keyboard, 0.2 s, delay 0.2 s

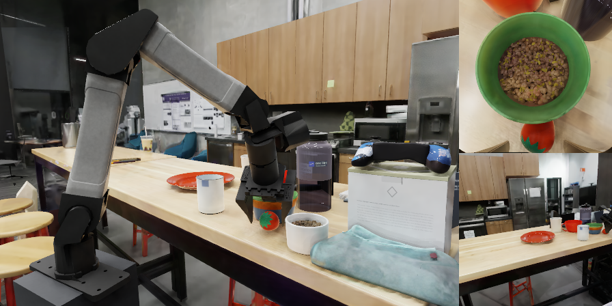R 74 233 612, 16 85 50, 95 1 -32, 68. Camera 263, 0 13 99, 100 3 0

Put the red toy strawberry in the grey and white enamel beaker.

> a1 s1 x1
